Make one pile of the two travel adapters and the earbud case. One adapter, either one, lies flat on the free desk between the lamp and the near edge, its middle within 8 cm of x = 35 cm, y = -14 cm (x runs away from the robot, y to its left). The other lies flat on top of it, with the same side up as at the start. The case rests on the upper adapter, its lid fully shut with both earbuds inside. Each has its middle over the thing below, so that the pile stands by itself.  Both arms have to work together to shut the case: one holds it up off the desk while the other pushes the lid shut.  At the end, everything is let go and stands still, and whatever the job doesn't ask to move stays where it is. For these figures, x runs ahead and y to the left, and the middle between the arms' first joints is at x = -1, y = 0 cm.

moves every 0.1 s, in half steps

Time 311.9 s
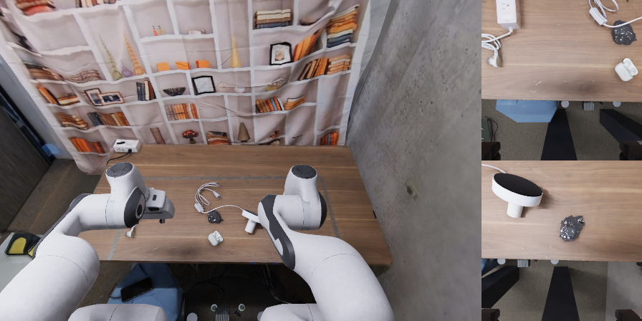C548 R547708362500600496600500501079e548619250 L421706364503600500600497502079e423619249

R504526506502502501491 L514518504499488497500
R505552513504502500491 L527538508496474494500
R509582518506504501500 L537550511495466491500
R511606519504506500500 L541560513494464490500
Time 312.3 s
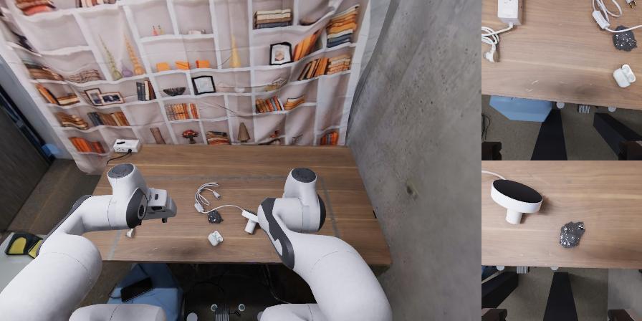C548 R547712365500600500600500501069e548618253 L424708364505600500599495512078e423619251

R513618519504508500500 L541560513494464490500
R514594513501508498500 L531548510494472493500
R513592515501510498500 L529542509494472493500
R514592518504512497500 L530540507494470493500
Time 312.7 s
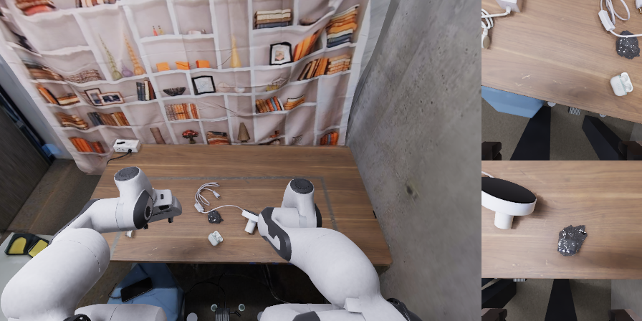C548 R548725368500600504600500499069e548615263 L427714366509600499596492527078e423617256

R515602520507512499500 L531542508494468490500
R514588513505510498500 L526538506494474493500
R515594511504510497500 L526540506494472493500
R514598513505512498500 L528540507494470493500
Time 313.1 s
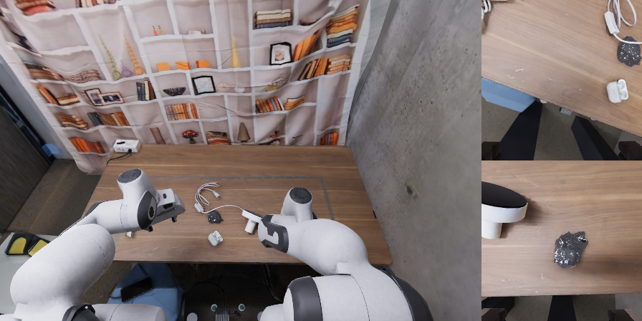C548 R549736371500600509600501496069e548613276 L430718367513599498591489539078e424615260

R514606518507512499500 L530544507495466491500
R512590512504510497500 L526538506496474494500
R512596512501510498500 L526540506494472493500
R511598514504510497500 L529542505493468492500
